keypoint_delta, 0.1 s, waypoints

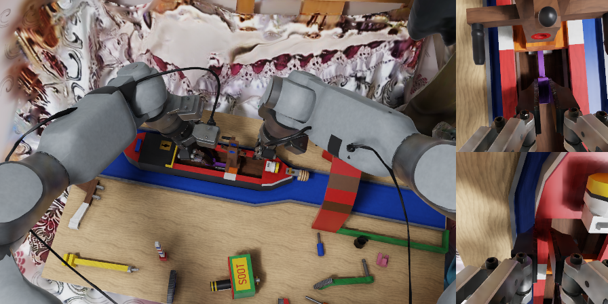R 62 1118 484, -25 97 4, -19 0 -98, 13. L -39 1120 471, 39 92 -8, -19 0 -98, 10. Camera 1290, 0 92 40, 100 0 0

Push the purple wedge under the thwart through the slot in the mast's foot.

R500500499497500488502500514 L507499498504498510500498491
